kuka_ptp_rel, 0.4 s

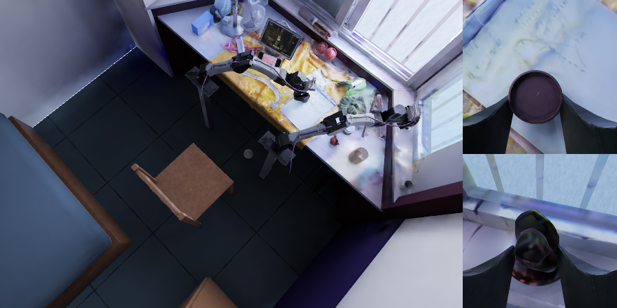R joints -36 151 135 8 5 1, 592 -773 178, 75 -65 -14, -66 -75 0, 49. L joints -57 147 120 -8 1 0, 361 -227 41, 43 -69 -58, -84 -54 2, 50. Camera -580 -503 1650, 21 20 -96, 70 -71 0

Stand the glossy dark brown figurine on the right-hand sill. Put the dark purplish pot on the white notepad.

R: PTP_REL {A1 -0.11, A2 0.48, A3 -0.89, A4 0.47, A5 0.26, A6 0.24}
R: GRIP(5.3)
L: PTP_REL {A1 -0.05, A2 -0.07, A3 -0.05, A4 -0.17, A5 0.01, A6 0.00}
L: GRIP(7.4)
